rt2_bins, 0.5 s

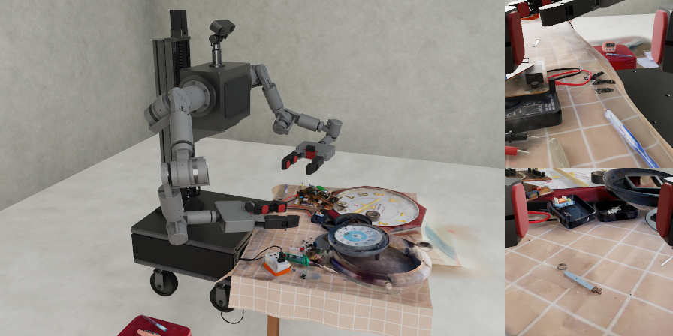R 482 -219 70, 77 63 -11, 63 -78 -3, 106. L 395 162 124, -14 -99 -8, -99 15 -5, 106. Base. Camera 959 -1794 861, -35 87 -34, 93 37 0

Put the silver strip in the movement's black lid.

0 124 114 131 130 117 216 1 128 128 128 128 128 128 1 128 128 128
